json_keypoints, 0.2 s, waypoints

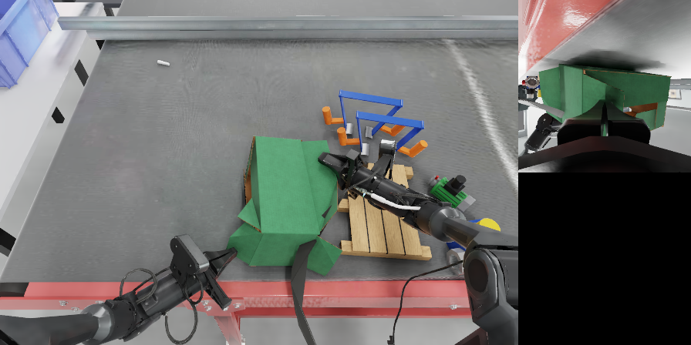R 427 -198 147, 74 66 -16, 0 24 97, 3. L 263 28 74, 53 -79 -30, 83 56 1, 0. Camera 0 -9 746, 57 -5 -82, -10 -99 -1
{"right": {"points": [338.5, -277.0, 165.8, 427.1, -201.1, 135.7, 427.1, -195.7, 157.9]}, "left": {"points": [199.5, 122.5, 109.8, 271.7, 33.1, 73.8, 255.1, 22.0, 73.6]}}

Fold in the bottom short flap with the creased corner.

{"right": {"points": [338.5, -277.1, 165.8, 427.2, -200.8, 137.1, 427.1, -196.1, 156.5]}, "left": {"points": [228.2, 95.5, 98.9, 298.6, 5.3, 61.2, 281.8, -5.6, 61.2]}}
